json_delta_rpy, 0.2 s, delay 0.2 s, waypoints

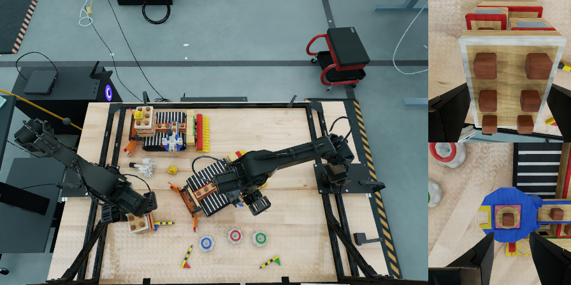R -83 -91 172, 0 0 -100, 87 49 0, 30. L -150 285 97, -27 -9 -96, 28 -96 2, 63. Camera -304 19 1016, 43 -1 -90, -1 -100 0

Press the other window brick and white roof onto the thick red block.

{"right": {"position": {"x": -0.2, "y": 0.5, "z": 0.3}, "rotation": {"roll": -0.1, "pitch": 0.4, "yaw": -0.1}}, "left": {"position": {"x": 0.0, "y": 1.8, "z": -9.0}, "rotation": {"roll": 1.7, "pitch": -0.7, "yaw": -0.1}, "grip": 0.28}}
